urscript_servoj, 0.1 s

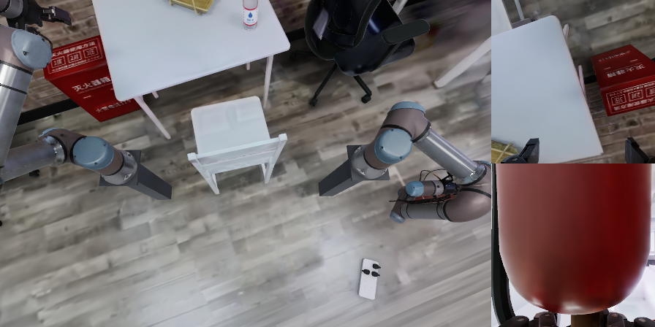R joints -34 15 85 -280 -55 3, -72 -1165 435, 3 -100 2, 100 3 3, 40. L joints 71 -127 112 -103 -81 -16, 375 597 1082, 49 0 -87, 0 100 0, 88. Camera -316 -6 1769, 28 0 -96, -2 -100 -1
servoj([-0.5862, 0.2644, 1.4754, -4.8946, -0.9518, 0.0517]) # right
rq_move(140) # right
servoj([1.2462, -2.2087, 1.9597, -1.8020, -1.4164, -0.2762]) # left
rq_move(0) # left

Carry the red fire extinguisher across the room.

servoj([-0.6096, 0.2418, 1.4948, -4.9033, -0.9719, 0.0568]) # right
rq_move(253) # right
